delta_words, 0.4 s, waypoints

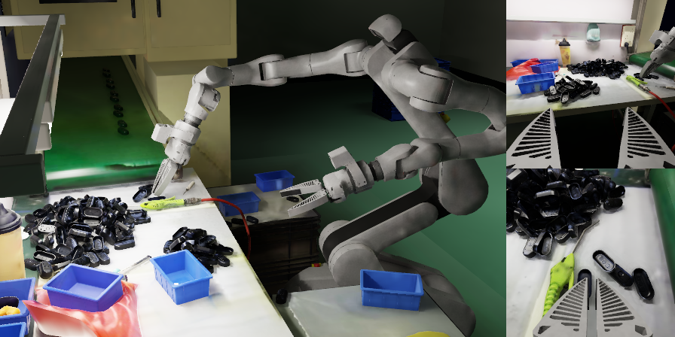R -306 707 1732, -45 87 -22, -43 0 90, 13. L 95 639 1479, -94 33 -10, -11 0 99, 119. Camera 740, 0 34 94, 100 0 0

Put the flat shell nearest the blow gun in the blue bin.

R left 1 down 9 near 2 tipaway 0 open 2
